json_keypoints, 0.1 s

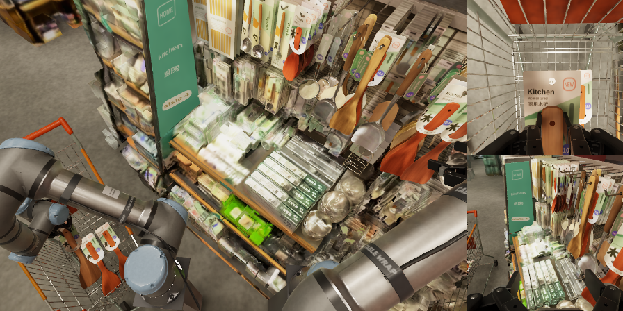R 219 -415 1416, 69 49 -53, 57 -82 -1, 88. L 206 803 649, -3 -4 -100, 72 -69 1, 30. Camera -125 8 1884, 55 3 -84, 7 -100 1
{"right": {"points": [136.2, -473.3, 1479.8, 188.7, -370.7, 1416.4, 250.2, -459.0, 1415.8]}, "left": {"points": [210.2, 808.5, 768.9, 224.0, 786.1, 649.2, 188.2, 820.4, 648.9]}}

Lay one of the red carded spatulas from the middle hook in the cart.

{"right": {"points": [136.4, -473.5, 1479.8, 188.8, -370.9, 1416.5, 250.4, -459.2, 1415.8]}, "left": {"points": [206.0, 798.7, 647.3, 206.3, 784.3, 527.7, 191.7, 798.2, 527.7]}}
